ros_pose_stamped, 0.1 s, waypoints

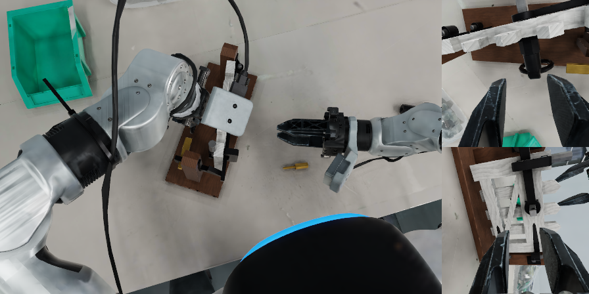R 245 -107 97, 39 91 -15, 20 8 98, 25. L 309 17 147, 16 -23 -96, -76 59 -27, 32. Camera 91 48 675, 27 -8 -96, -30 -95 0
right_pose: {position: {x: 0.2453, y: -0.1069, z: 0.0971}, orientation: {x: 0.208, y: 0.731, z: 0.645, w: 0.082}}
right_gripper: {position: 0.0251}
left_pose: {position: {x: 0.3086, y: 0.0171, z: 0.1467}, orientation: {x: -0.429, y: 0.892, z: -0.139, w: 0.023}}
left_gripper: {position: 0.0316}

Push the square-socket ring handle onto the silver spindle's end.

right_pose: {position: {x: 0.2413, y: -0.1355, z: 0.0916}, orientation: {x: 0.302, y: 0.732, z: 0.608, w: 0.060}}
right_gripper: {position: 0.0255}
left_pose: {position: {x: 0.3056, y: 0.0153, z: 0.1481}, orientation: {x: -0.340, y: 0.920, z: -0.171, w: 0.094}}
